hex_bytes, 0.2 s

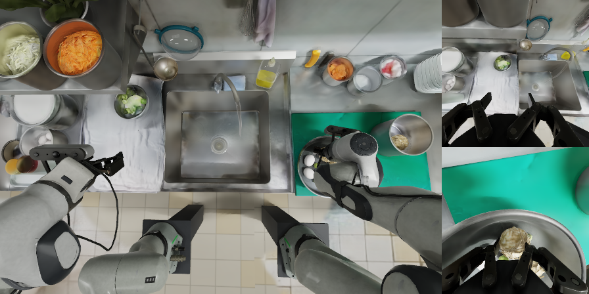R 421 952 79, 15 99 0, 96 -15 -22, 56. L -366 608 55, 2 87 50, 100 -1 -1, 88. Camera 1018, -5 99 12, 100 5 0

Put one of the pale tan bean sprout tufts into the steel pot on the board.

7FA7F07B38007FD7F75E3800800800800800800000
